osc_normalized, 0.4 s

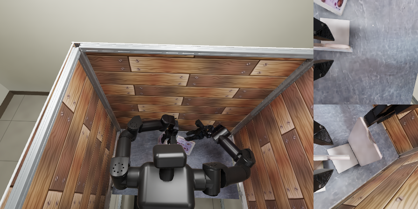R 396 -205 248, 3 70 -71, 89 -34 -30, 46. L 338 -21 252, -18 24 -96, -1 97 24, 39. Camera -107 47 1630, 51 1 -86, 3 -100 1

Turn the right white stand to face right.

[0.014, 0.054, -0.005, -0.099, 0.035, 0.035, 0.02, 0.082, 0.089, 0.049, -0.079, 0.000, 0.045, 0.22]
